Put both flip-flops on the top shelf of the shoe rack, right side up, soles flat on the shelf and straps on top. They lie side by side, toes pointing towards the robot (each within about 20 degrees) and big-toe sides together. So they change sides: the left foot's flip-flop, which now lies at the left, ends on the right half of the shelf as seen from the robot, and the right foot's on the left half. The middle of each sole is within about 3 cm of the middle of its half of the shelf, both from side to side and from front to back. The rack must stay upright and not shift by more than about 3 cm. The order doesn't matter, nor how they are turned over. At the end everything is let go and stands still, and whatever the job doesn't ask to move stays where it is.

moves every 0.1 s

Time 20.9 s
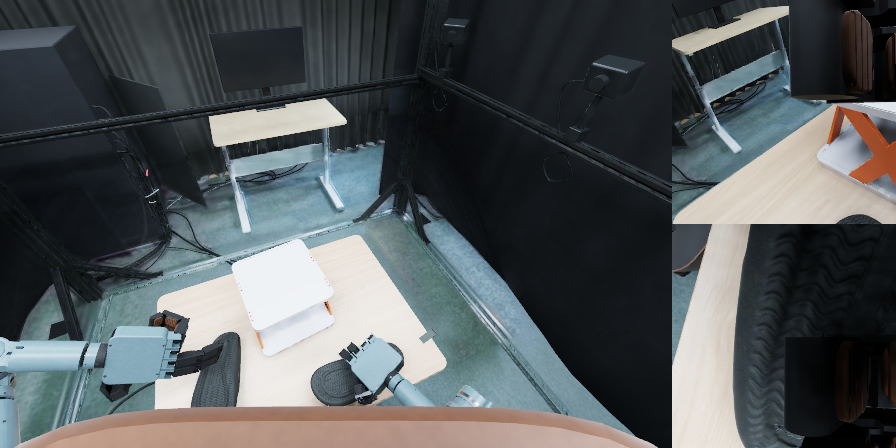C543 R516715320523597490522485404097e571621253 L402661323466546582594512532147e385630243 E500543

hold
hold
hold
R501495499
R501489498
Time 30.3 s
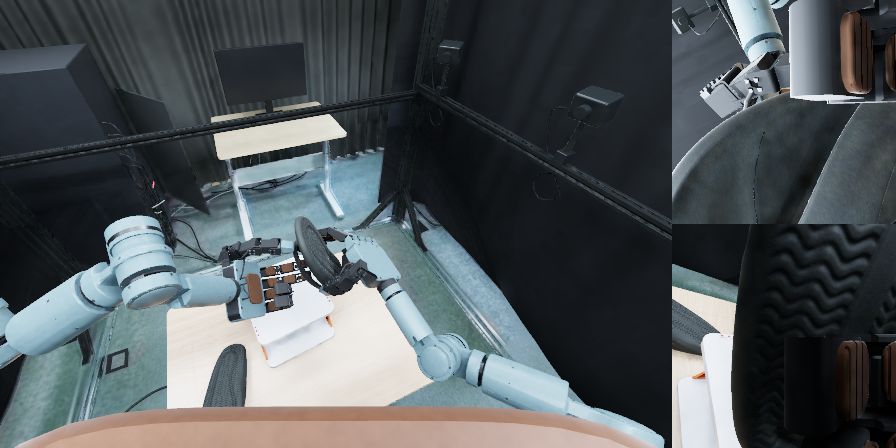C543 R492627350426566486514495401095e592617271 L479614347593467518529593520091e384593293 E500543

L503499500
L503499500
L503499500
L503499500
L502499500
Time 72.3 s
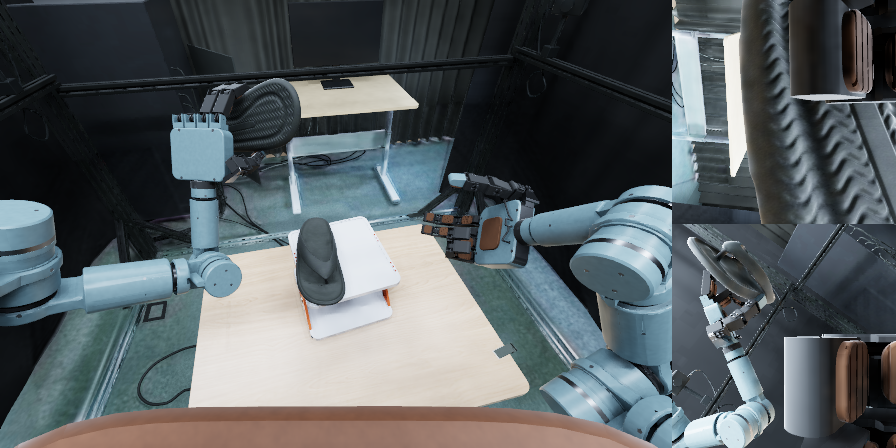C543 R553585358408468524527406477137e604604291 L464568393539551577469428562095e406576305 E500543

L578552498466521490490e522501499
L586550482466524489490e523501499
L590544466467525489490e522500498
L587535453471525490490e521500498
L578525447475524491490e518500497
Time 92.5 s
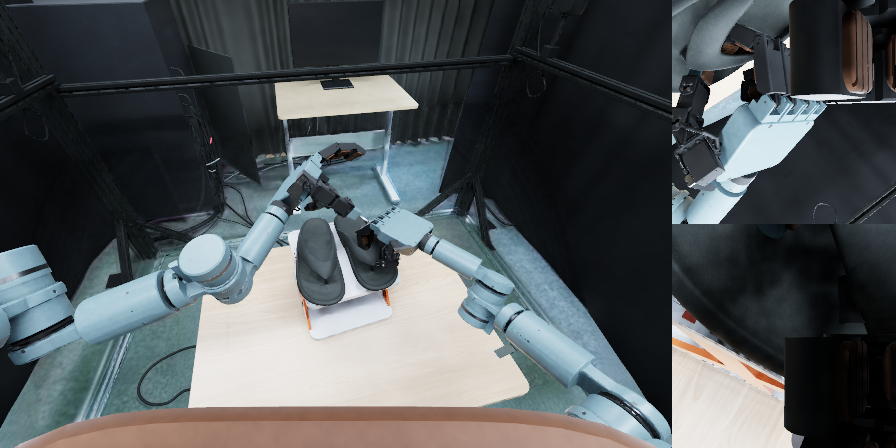C543 R526637372478597490541500409017e600614280 L512587370580558487514502599137e406590300 E500543

hold
hold
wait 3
R500501499499500500514
R500501499499500500511
R502499500500502498528
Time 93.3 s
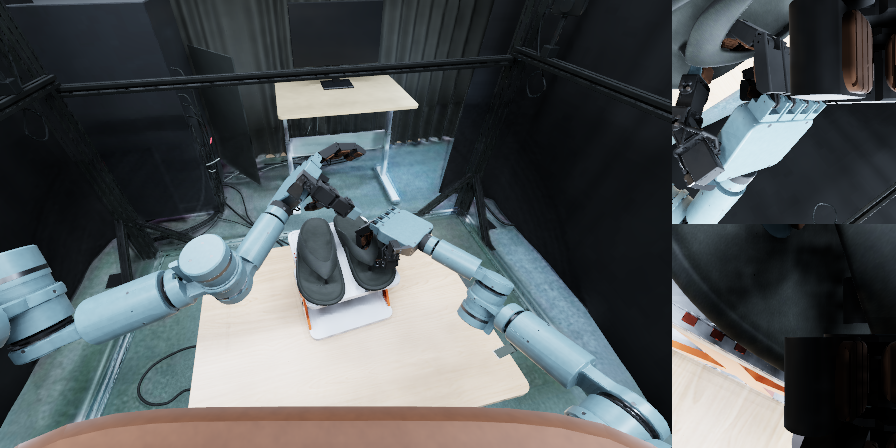C543 R525637372477597490541500409024e601614280 L512587370580558487514502599137e406590300 E500543

R504496500500504497520
R504495501501506495526
R503495501501507494520
R501496500501506494527
R501498500501507493521
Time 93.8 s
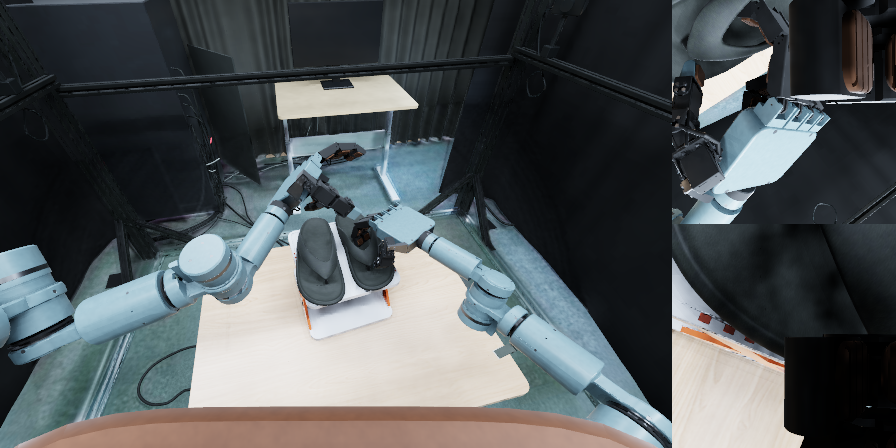C543 R527635372486599493529497404069e604615278 L512587370580558487514502599137e406590300 E500543

R502496499500506495522
R503495499500503497516
R503492500501501498510
R501488499500500499506
R501487499
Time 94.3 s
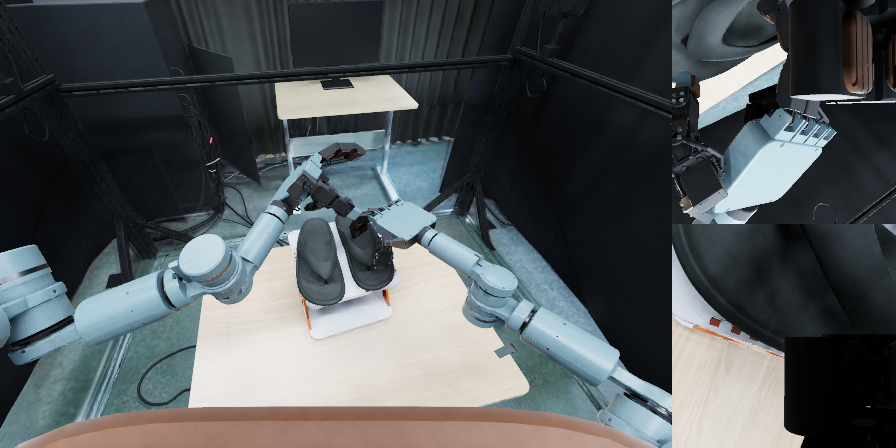C543 R528631372490599493525495403091e611611282 L512587370580558487514502599137e406590300 E500543

R501493500
R501492500501500500505
R501488500500501500505
R501487500
R501493500
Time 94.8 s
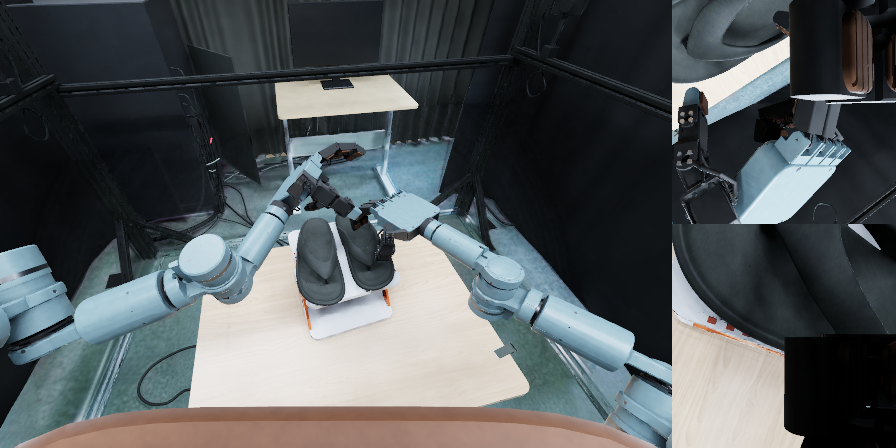C543 R528625372490599493524496403094e616606286 L512587370580558487514502599137e406590300 E500543

R500493499500499500505
R500488499500500501505
R501486500
R501492500
hold
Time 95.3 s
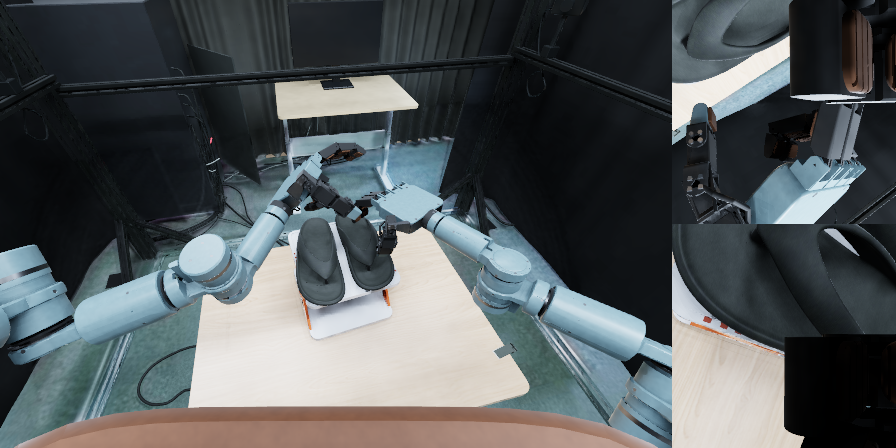C543 R528620372490599494524497403098e619602289 L512587370580558487514502599137e406590300 E500543

hold
hold
hold
hold
R501497499e504497501
R505487495502500500500e511493502
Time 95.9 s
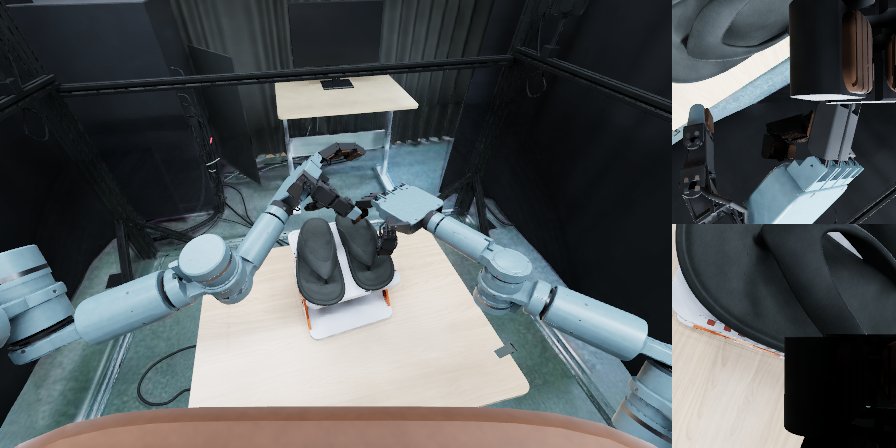C543 R528619371489599494524497403098e621601289 L512587370580558487514502599137e406590300 E500543

R509477490503500501500e520490501
R513473483502500501500e526487500
R516473476e530484498
R516477470e531482496
R517483468e530482494
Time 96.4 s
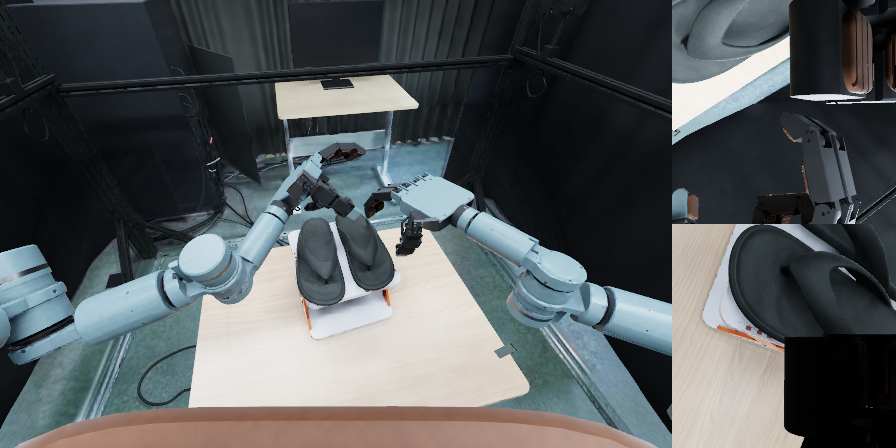C543 R536605359488599496524499403099e635593288 L512587370580558487514502599137e406590300 E500543

R516489470498500499500e526484493
R513493475497500499500e519488494
R508496484e512493496
R504500495e505497498
hold
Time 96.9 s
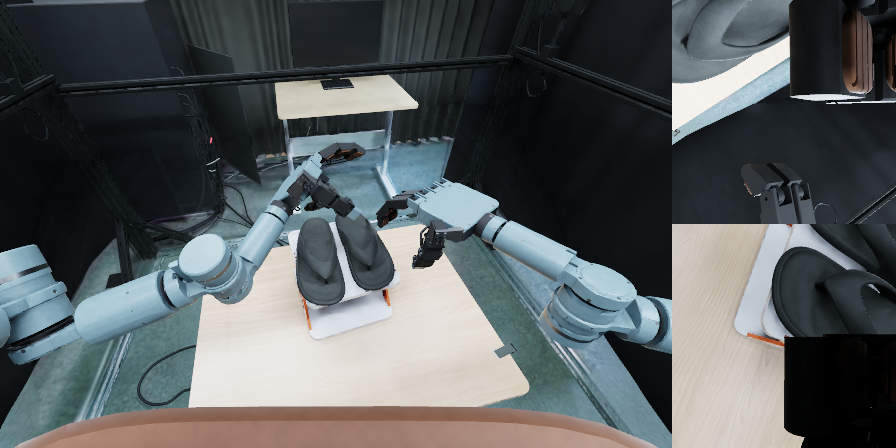C543 R540603350489599494524496403099e643588286 L512587370580558487514502599137e406590300 E500543

hold
hold
hold
hold
hold
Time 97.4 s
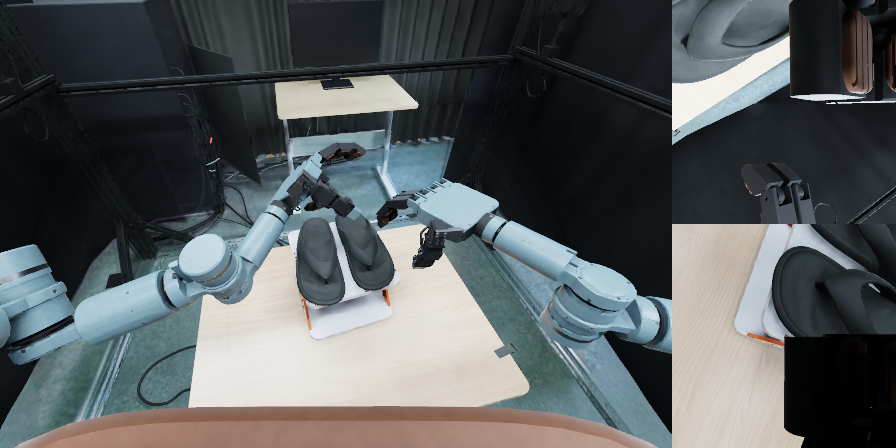C543 R541603350489599494524496403099e643588286 L512587370580558487514502599137e406590300 E500543

hold
hold
hold
hold
hold
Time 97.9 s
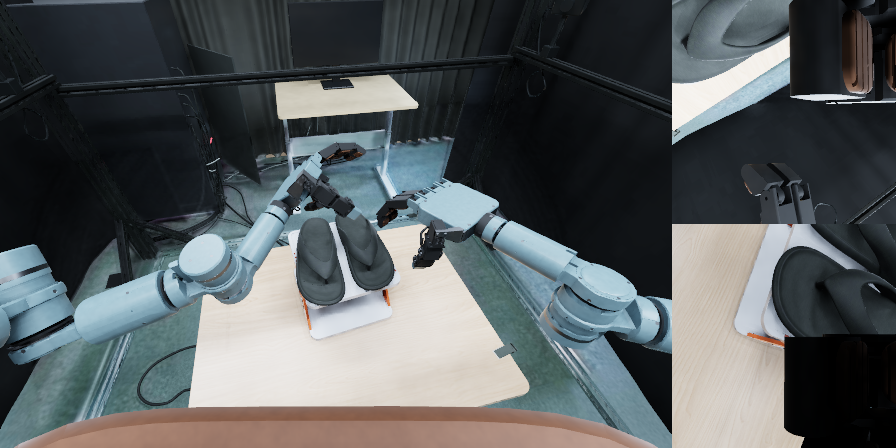C543 R541603350489599494524496403099e643588286 L512587370580558487514502599137e406590300 E500543

hold
hold
hold
hold
hold
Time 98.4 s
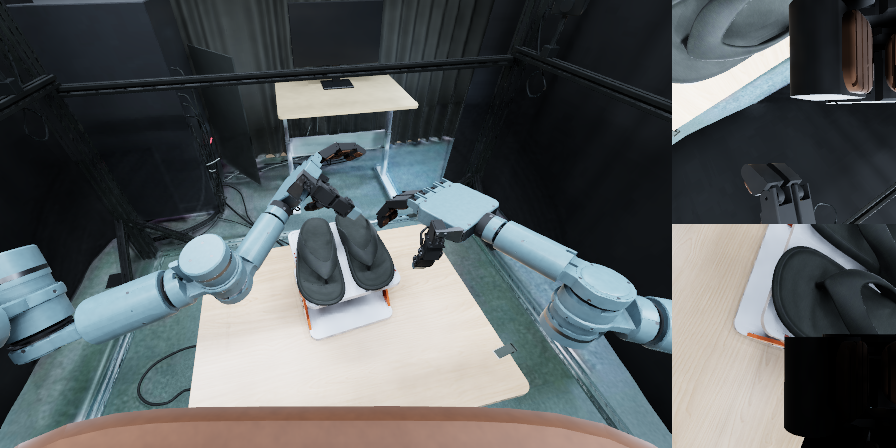C543 R541603350489599494524496403099e643588286 L512587370580558487514502599137e406590300 E500543

done
